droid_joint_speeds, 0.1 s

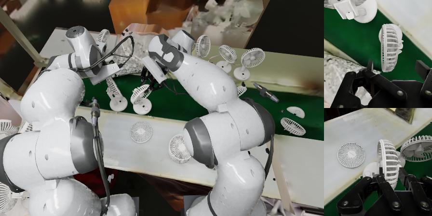R joints 12 21 1 -101 41 112 39, 574 74 248, -20 59 -78, 76 60 25, 39. L joints 15 11 -9 -112 -4 129 -22, 624 264 255, 12 -7 -99, -48 87 -12, 89. Camera 26 -1 1052, 47 -1 -88, -3 -100 0

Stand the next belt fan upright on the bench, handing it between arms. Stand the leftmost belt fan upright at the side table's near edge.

[0.00, 0.00, 0.00, 0.00, 0.00, 0.00, 0.00, 1.00, -0.03, 0.00, 0.04, 0.00, -0.01, 0.00, 0.01, 0.00]
